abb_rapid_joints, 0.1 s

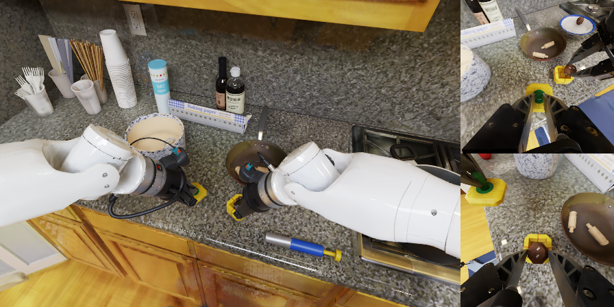R joints 31 -61 -35 -101 111 35 1, 483 38 69, 30 44 -85, 84 -55 1, 32. L joints -66 -30 63 -123 -124 39 14, 454 165 121, 48 -31 -82, -54 -84 0, 12. Camera 87 -15 668, 68 15 -72, 21 -98 0
T_ROB_R: MoveAbsJ [31.1,-61.4,-34.8,-100.6,111.4,35.0,1.3], vmax, fine, tool0;
T_ROB_R: g_MoveTo 32.4;
T_ROB_L: MoveAbsJ [-66.0,-30.4,63.4,-122.5,-124.2,39.1,14.5], vmax, fine, tool0;
T_ROB_L: g_MoveTo 12.3;

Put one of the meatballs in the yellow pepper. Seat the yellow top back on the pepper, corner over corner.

T_ROB_R: MoveAbsJ [29.4,-63.4,-34.7,-99.3,112.0,33.8,-0.6], vmax, fine, tool0;
T_ROB_R: g_MoveTo 0.0;
T_ROB_L: g_MoveTo 0.0;
